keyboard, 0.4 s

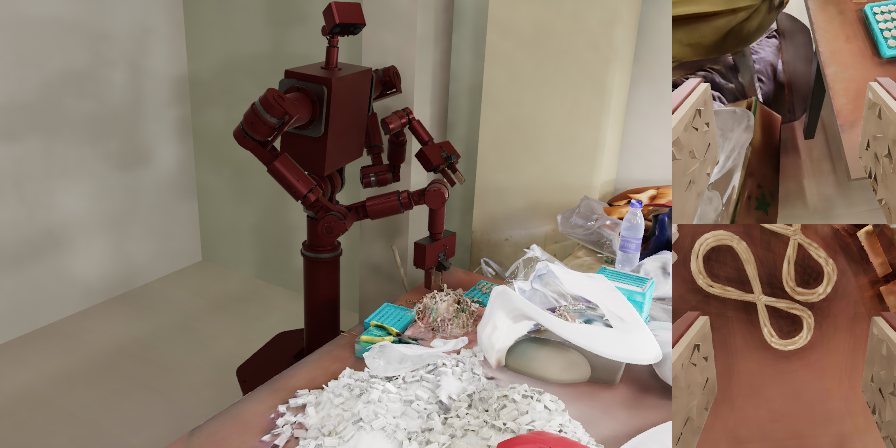R 282 820 1753, 0 100 0, -70 0 -71, 38. L 388 603 2060, 53 64 -56, -73 0 -69, 37. Base. Head -34 57. Camera 863, 0 34 94, 100 0 0

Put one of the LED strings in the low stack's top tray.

R> a2 f3 e1 x1 L> x1
